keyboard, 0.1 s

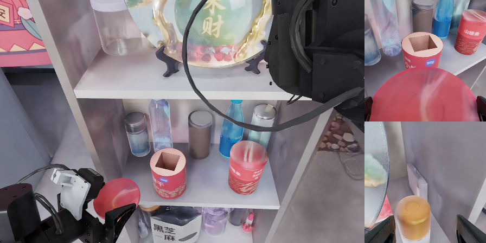R 188 156 351, 47 24 85, 87 -1 -49, 55. L -152 457 281, 57 35 74, 81 -6 -59, 90. Camera 625, -2 67 74, 100 3 0

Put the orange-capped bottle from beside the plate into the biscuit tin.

R> d1 f1 w3 L> x10
